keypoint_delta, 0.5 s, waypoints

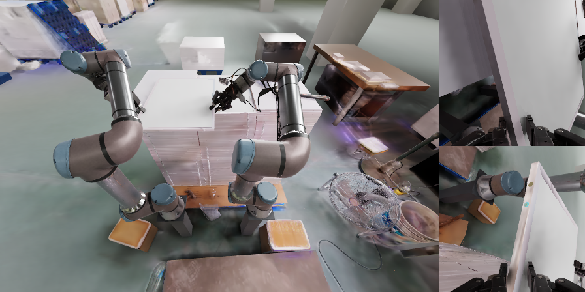R -29 488 689, -76 61 -24, -57 -79 -22, 28. L -401 485 660, 69 69 -21, 66 -72 -21, 29. Camera 567, 1 75 66, 100 -1 0

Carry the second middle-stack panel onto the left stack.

R457501500485477494516520506 L459499501481521506519480494
